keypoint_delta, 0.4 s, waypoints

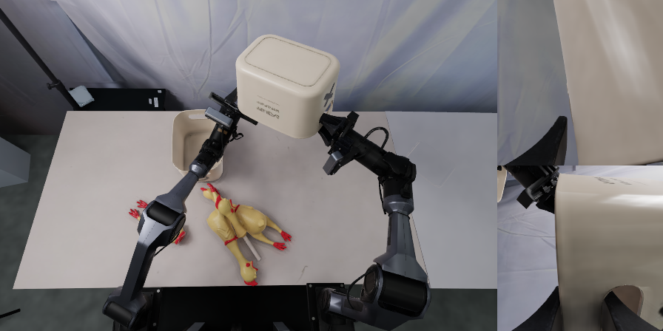R 193 576 372, -72 7 69, -1 -100 9, 25. L 2 606 503, 45 -63 63, 86 13 -49, 17. Camera 974, 2 92 39, 100 -2 0

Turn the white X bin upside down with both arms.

R501504507505469509505519503 L473521465535572521515563538
